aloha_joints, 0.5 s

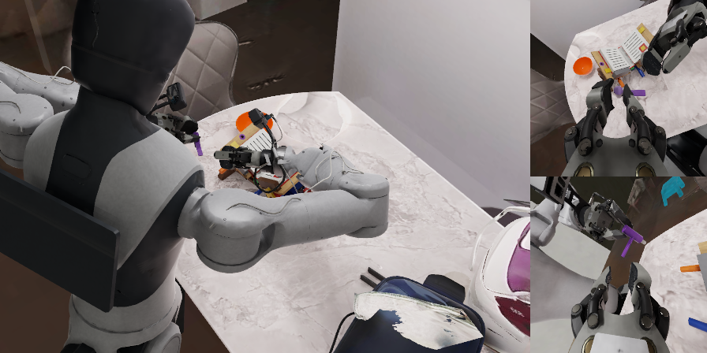R joints -3 -52 -22 -83 37 -53 28, 356 23 240, -26 96 -10, 65 10 -75, 32. L joints -2 -15 23 -139 25 24 -11, 372 110 259, 66 -57 -48, -70 -71 -12, 14. Camera -613 -669 1398, 60 35 -72, 50 -87 0
[-0.026, -0.253, 0.408, -2.426, 0.431, 0.411, -0.185, 0.12, -0.051, -0.903, -0.381, -1.443, 0.648, -0.924, 0.495, 0.27]

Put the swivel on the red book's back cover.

[0.024, -0.649, 0.327, -2.289, 0.586, 0.838, -0.449, 0.00, -0.120, -0.863, -0.301, -1.343, 1.003, -0.819, 0.777, 0.28]
